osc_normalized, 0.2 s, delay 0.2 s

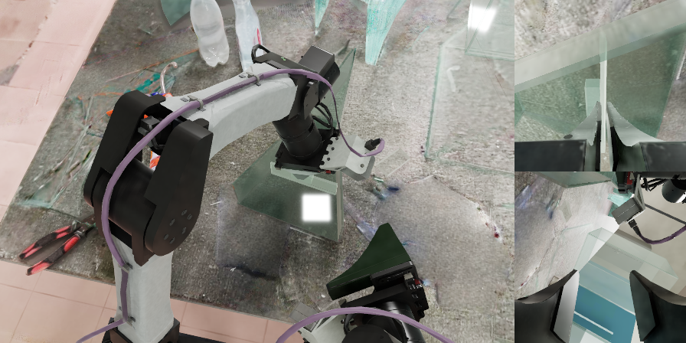R 185 -81 173, 85 34 -40, 27 37 89, 56. L 344 54 45, -8 -33 -94, -98 20 1, 5. Camera 0 3 709, 44 18 -88, 20 -97 -10

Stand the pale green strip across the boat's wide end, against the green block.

[0.000, 0.001, 0.003, -0.004, -0.003, -0.001, -0.28, -0.002, 0.002, 0.011, 0.011, 0.002, 0.000, 1.00]
